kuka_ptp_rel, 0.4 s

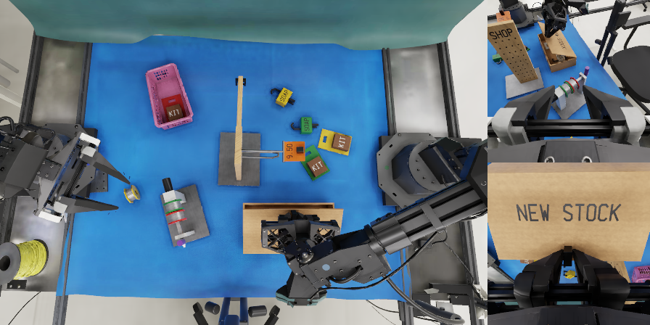R joints 32 12 12 -17 76 -54, -134 -133 114, 35 -2 -94, -2 100 -3, 12. L joints -19 -57 62 -4 16 3, -94 213 248, -31 -84 -44, -94 35 1, 43. Camera -132 -15 771, 19 0 -98, 2 -100 1

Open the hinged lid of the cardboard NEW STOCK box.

R: PTP_REL {A1 7.89, A2 8.23, A3 -10.05, A4 -9.48, A5 15.24, A6 6.70}
R: GRIP(6.5)
L: GRIP(42.6)
